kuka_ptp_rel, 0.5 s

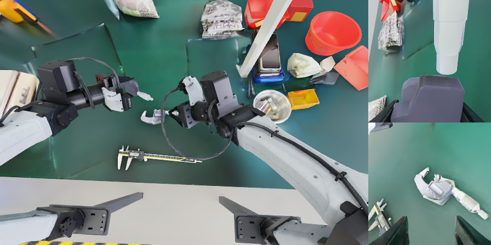R joints 31 102 64 -9 -30 11, 351 -6 124, 26 74 -62, 61 -63 -49, 42. L joints -8 96 55 4 37 82, 420 146 153, 55 -69 -48, -66 -1 -75, 49. Camera 147 -50 624, 31 3 -95, 4 -100 -2

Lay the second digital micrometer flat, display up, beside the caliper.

R: PTP_REL {A1 -3.40, A2 -3.27, A3 -12.11, A4 21.51, A5 -10.94, A6 21.14}
R: GRIP(43.7)
L: PTP_REL {A1 -3.43, A2 2.97, A3 -2.99, A4 18.19, A5 9.39, A6 2.99}
L: GRIP(6.5)
